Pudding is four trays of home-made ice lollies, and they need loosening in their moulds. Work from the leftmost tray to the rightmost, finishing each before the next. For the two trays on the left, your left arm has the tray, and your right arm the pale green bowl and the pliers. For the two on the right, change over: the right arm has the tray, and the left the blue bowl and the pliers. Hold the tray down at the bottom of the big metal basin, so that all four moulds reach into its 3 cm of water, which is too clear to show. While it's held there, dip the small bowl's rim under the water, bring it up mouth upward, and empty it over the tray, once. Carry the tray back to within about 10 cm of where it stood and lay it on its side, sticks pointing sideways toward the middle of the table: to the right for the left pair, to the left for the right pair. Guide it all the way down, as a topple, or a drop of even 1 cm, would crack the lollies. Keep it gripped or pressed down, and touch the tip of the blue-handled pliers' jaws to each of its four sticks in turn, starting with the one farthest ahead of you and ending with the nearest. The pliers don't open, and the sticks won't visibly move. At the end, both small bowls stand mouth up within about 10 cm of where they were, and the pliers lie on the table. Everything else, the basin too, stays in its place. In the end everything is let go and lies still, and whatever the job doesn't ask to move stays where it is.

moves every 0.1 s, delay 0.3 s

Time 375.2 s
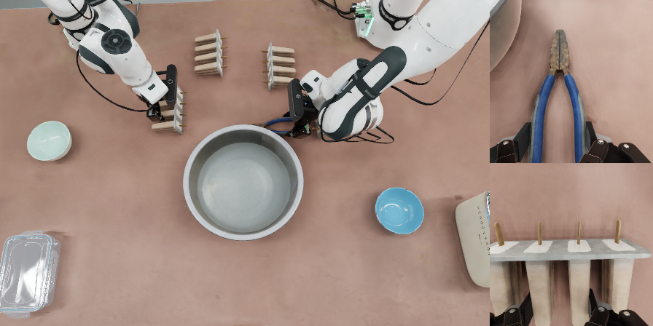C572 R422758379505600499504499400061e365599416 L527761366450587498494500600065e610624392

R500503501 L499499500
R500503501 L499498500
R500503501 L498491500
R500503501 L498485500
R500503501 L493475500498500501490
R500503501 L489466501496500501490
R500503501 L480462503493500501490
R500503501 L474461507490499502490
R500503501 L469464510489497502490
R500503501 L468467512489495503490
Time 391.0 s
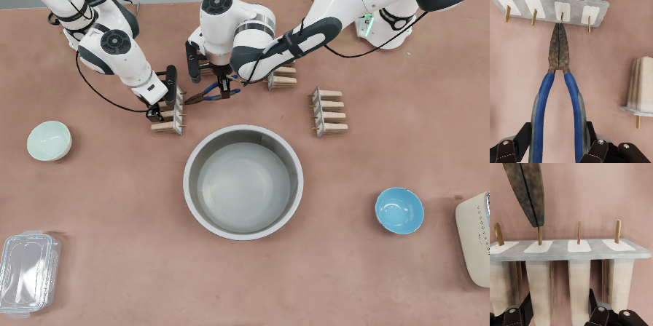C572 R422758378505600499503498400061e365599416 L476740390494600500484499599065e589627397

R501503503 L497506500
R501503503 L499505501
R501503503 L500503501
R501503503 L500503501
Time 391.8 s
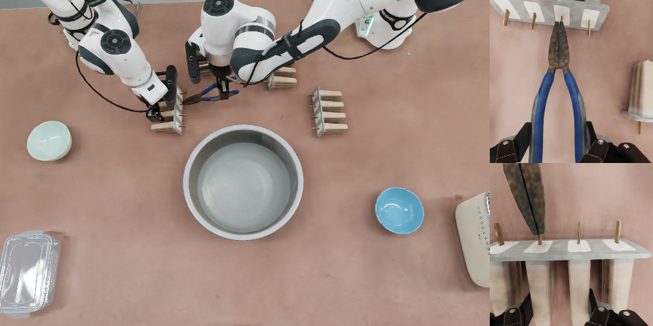C572 R422758378505600499503498400061e365599416 L474742390492600499484500599065e589627397

R501503503
R501503503
R501503503 L500497499
R501503503 L500495499
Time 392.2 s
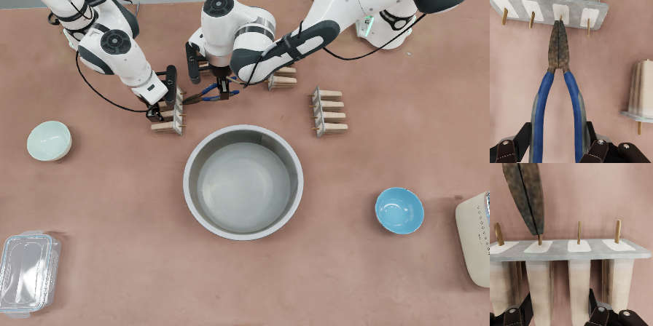C572 R422758378505600499503498400061e365599416 L474743390492600499484499599065e589628396

R501503503 L500490502
R501503503 L500486505
R501503503 L501483513
R501503503 L501480520
R501503503 L503484524
R501503503 L506489526
R501503503 L508495520
R501503503 L508498513
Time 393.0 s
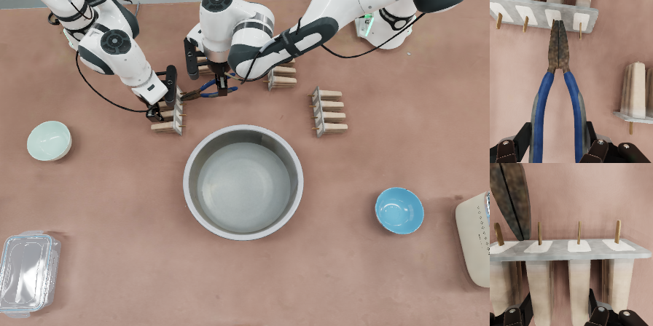C572 R422758378505600499503498400061e365599416 L473740394491600500485498599065e589627397

R501503503 L506500506
R501503503 L504501501
R501503503 L502502498
R501503503 L501503497
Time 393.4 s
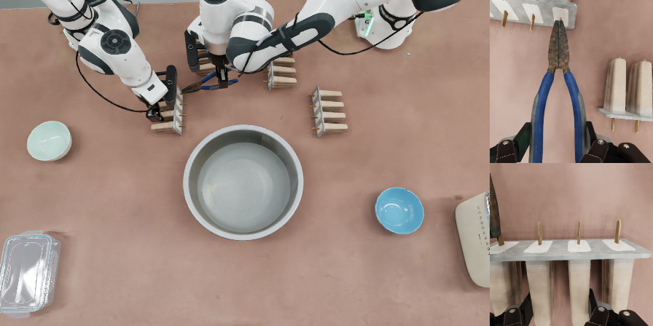C572 R422758378505600499503498400061e365599416 L474742400492600502484497599065e588627397

R501503503 L502503497
R501503503 L502503498
R501503503 L502502498
R501503503 L502500499
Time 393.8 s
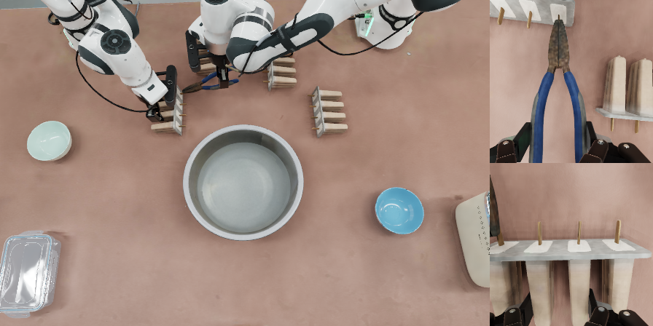C572 R422758378505600499503498400061e365599416 L474743400492600501484497599065e588627397

R501503503 L502500499
R501503503 L502500499
R501503503 L502500499
R501503503 L502499499
R501503503 L503499499
R501503503 L503498498
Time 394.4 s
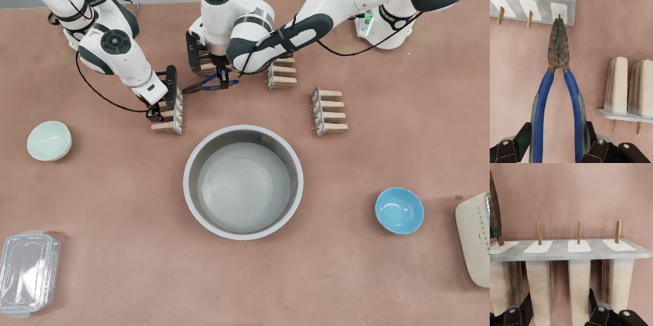C572 R422758378505600499503498400061e365599416 L474744400492600501484498599065e588627397

R501503503 L503498498
R501503503 L503498498
R501503503 L503498498
R501503503 L502498498
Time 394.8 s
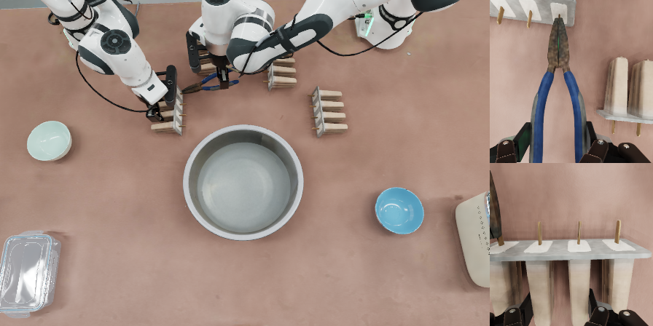C572 R422758378505600499503498400061e365599416 L474744400491600501484498599065e588627397

R501503503 L501498498
R501503503 L500498498
R501503503 L500498498e499496504
R501503503 L499498499
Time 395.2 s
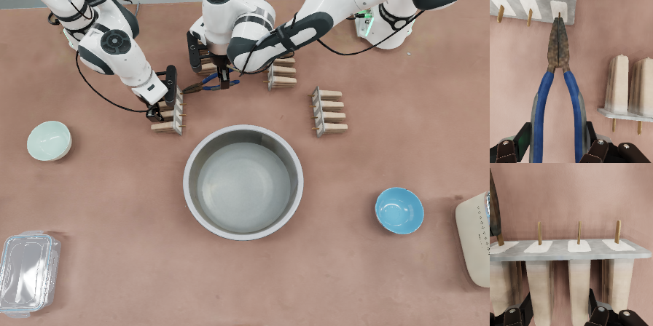C572 R422758378505600499503498400061e365599416 L475744400492600500484499599065e588627398

R501503503 L498498502
R501503503 L497498504
R501503503 L497498505
R501503503 L498499504
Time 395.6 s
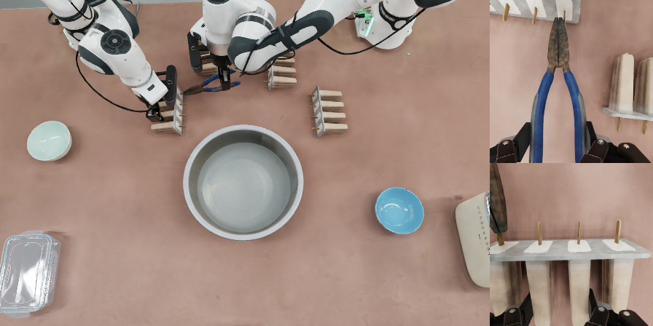C572 R422758378505600499503498400061e365599416 L475744399492600498484501599065e588626399

R501503503 L499499502
R501503503
R501503503
R501503503
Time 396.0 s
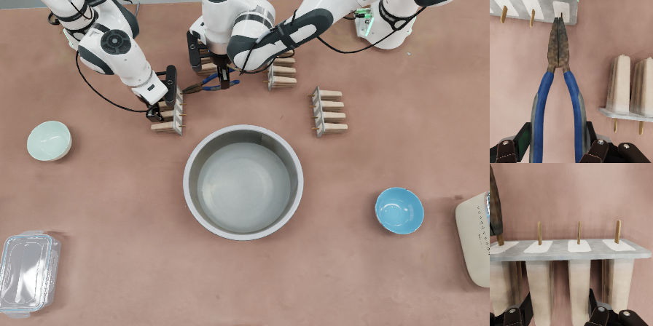C572 R422758378505600499503498400061e365599416 L475743400492600499483500599065e587625399

R501503503
R501503503 L500498499
R501503503 L501496499
R501503502 L503490499
R501502502 L505485499500499500490
R500502501500500500514 L510482496498494502490
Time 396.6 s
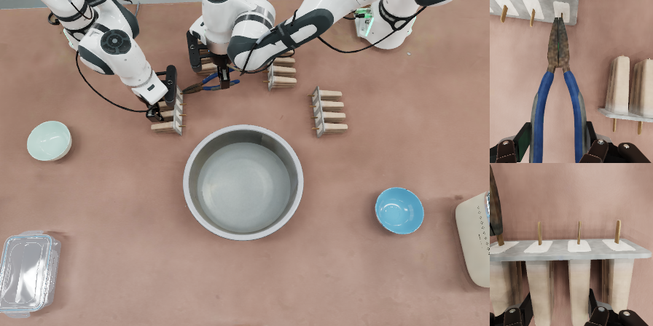C572 R422758378505600499503498400061e365599416 L475743400492600499483499599065e587625399

R500501500500500500512 L516481492496490503490
R500501500500500500512 L522493485494484507490
R500501500500500500507 L527505478493480511490
R501500501 L527524475493481514490
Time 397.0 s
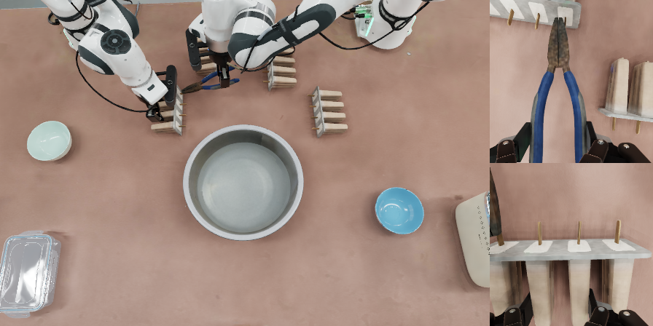C572 R422758378505600499503498400063e365599416 L475740399491600498480500598065e588623401

R501499501 L526539473494483516490
R501496501499500501500 L521546483497488513490
R501493501498500501500 L515547493499493511490
R501487501496500503500 L506540501500497507490
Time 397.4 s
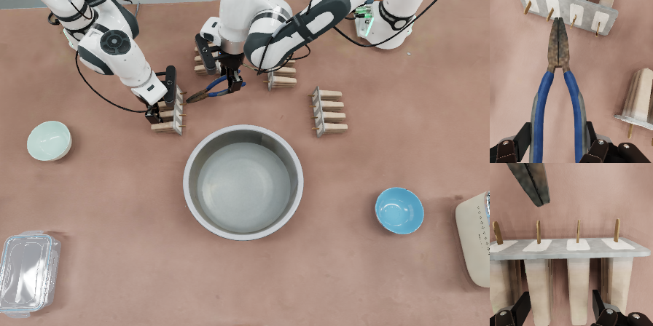C572 R422758378505600498503498400073e364599416 L480742392481598489463503593065e593617404

R500481500494500504500 L498534508501499505490
R498475498492501505500 L493528510501500503490
R493471497491502507500 L491525509e485518491
R485468497490501508500 L490521507
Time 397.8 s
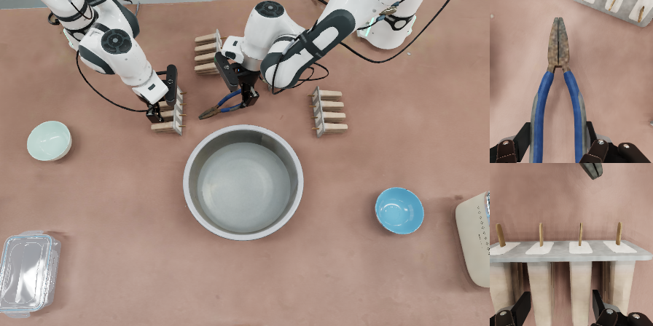C572 R424757379505600498504498400073e365599418 L487755387472595484454501589065e592619402

R479467496489501509500 L489518505
R474465495488500509500 L490514504501500502519
R471463495488500509500 L490512504501500502519
R474463496489500509500 L490510504501501502519
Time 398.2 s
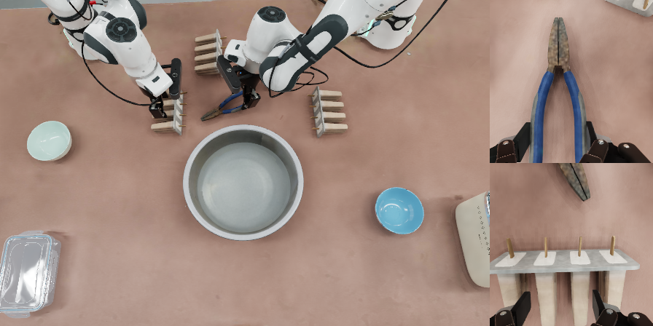C572 R426751379503600494502494400073e368596429 L487759388472595484454501589065e590620402

R476464496490500508500 L492510505501501502508
R480470496492500506500 L495510507
R483477497494500504500 L496508507
R487485499496500502500 L498501507
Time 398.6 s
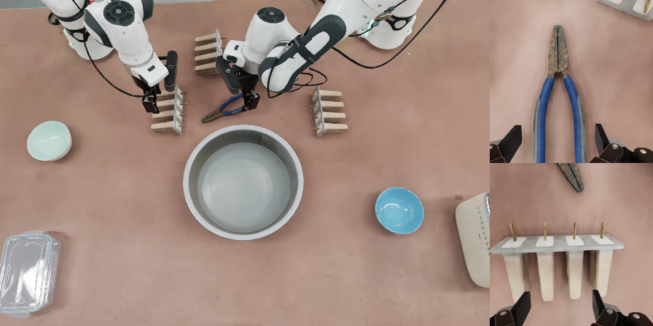C572 R422744379498599487503487401073e372594446 L486758388471594484454501589084e589621402

R489491500 L500494508
R491494501 L502478508
R492494501 L506464509
R493494501 L512451509
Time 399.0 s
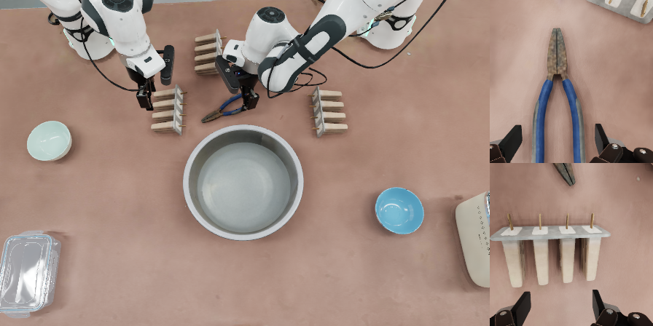C572 R419738377494598482503482402073e372594456 L485758388470594484454500589084e590620402

R494494501 L518443508500501497500
R494494500 L520446508499501496500
R495495500 L521451507498501496500
R496496500 L519466507499502496500
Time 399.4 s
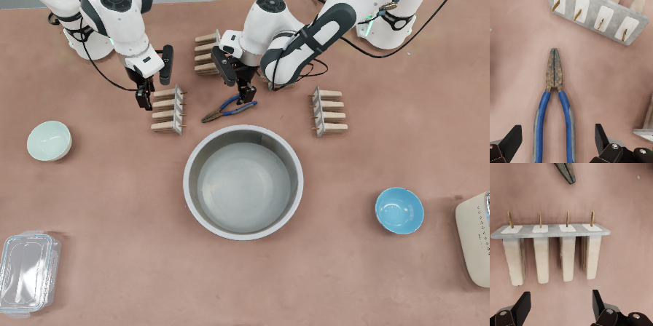C572 R418738378495598482503482402073e371594457 L482745389467593486453497588084e594615406

R498498500 L516478506499502496500
L513492505500502497500e510492509
L509499505
R501502501 L507503504
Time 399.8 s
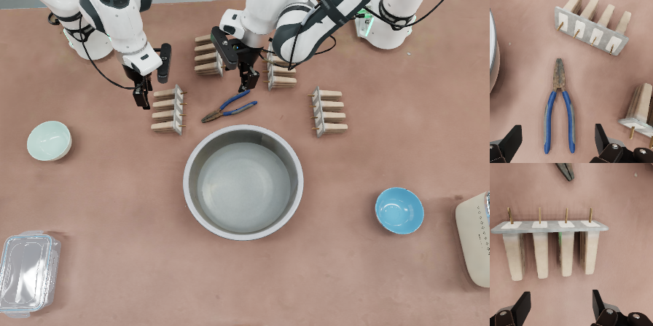C572 R417737378494598480504480402073e371594461 L485729389468594484453499588084e602606414

R501502501 L505503504
R501502500 L504502503
R502502500 L503502503
R502502500 L503501503
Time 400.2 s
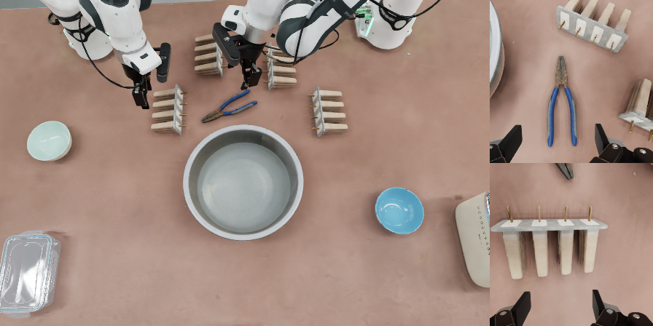C572 R417736378493598480504480402073e371595462 L487727390470594484454500589084e603604417

R502502500 L502501503
R502502500 L500501502
R502502500 L499501502
R502502500 L498501501
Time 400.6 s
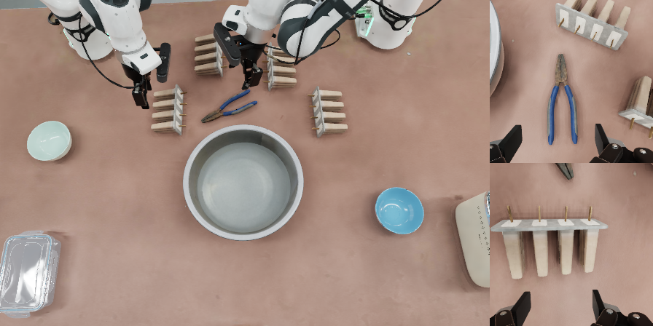C572 R417736378493598480504480402073e371595462 L488728390470594484454500589084e604604417

R502502500 L498501501
R502502500 L498501501
R502502500 L498501501
R502502500 L498501501
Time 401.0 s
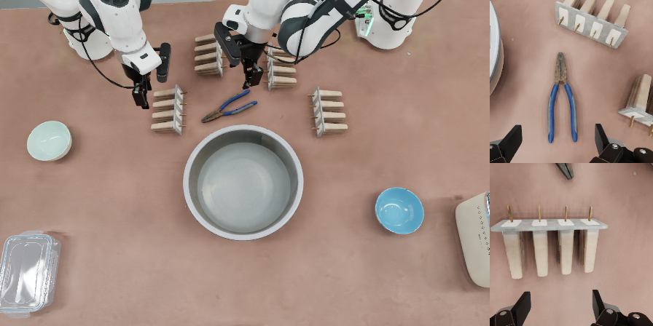C572 R417736378493598480504480402073e371595462 L488728390470594484455500589084e604604417

R502501499 L498501501
R502500499 L498501501
R502499498
R501499498
R500499498 L498499499
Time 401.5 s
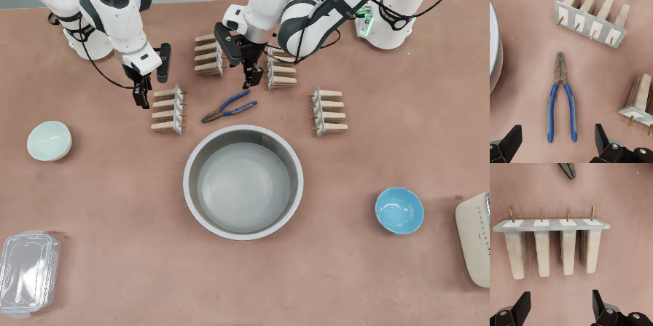C572 R417737378493598481504481402073e371594461 L488728391470594485455500589084e604604417

L498498498
L498498498
L499498498
hold
